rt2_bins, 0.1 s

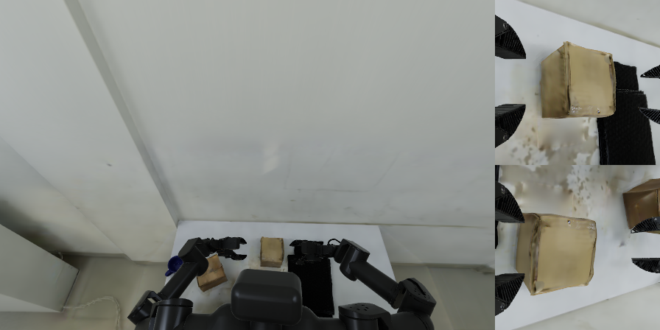R 402 -172 140, 22 63 -74, 97 -6 24, 58. L 414 72 131, 20 -66 -73, -97 -5 -22, 52. Camera -54 39 1388, 63 2 -78, 3 -100 0

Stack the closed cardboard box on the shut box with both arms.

0 130 123 126 125 129 129 110 131 123 128 128 127 125 121
